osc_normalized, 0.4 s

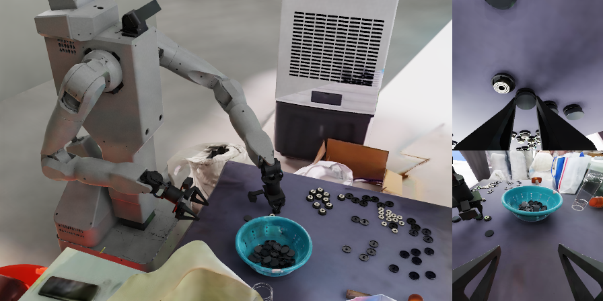R 440 -246 131, 93 -1 -37, -1 -100 1, 89. L 669 -11 20, 13 7 -99, -53 85 -1, 32. Camera 973 -1455 1304, -28 78 -56, 94 34 0

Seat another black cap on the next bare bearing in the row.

[0.000, 0.000, 0.000, 0.000, 0.000, 0.000, -0.98, 0.022, 0.016, -0.018, -0.096, 0.167, -0.006, 0.43]
